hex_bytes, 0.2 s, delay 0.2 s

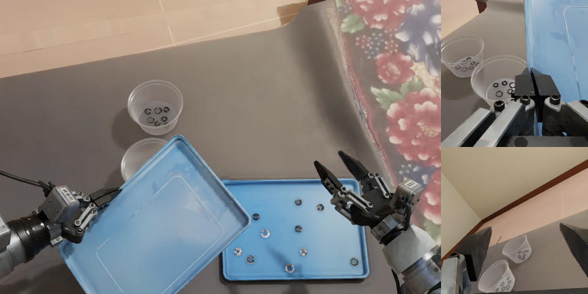R 182 801 360, -58 0 82, 70 52 50, 70. L -179 864 329, 70 40 60, 64 2 -76, 2. Camera 1034, 0 90 43, 100 0 0

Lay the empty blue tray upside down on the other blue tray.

6D66827C49198919718408E486893E9FF9BE6DBFFF
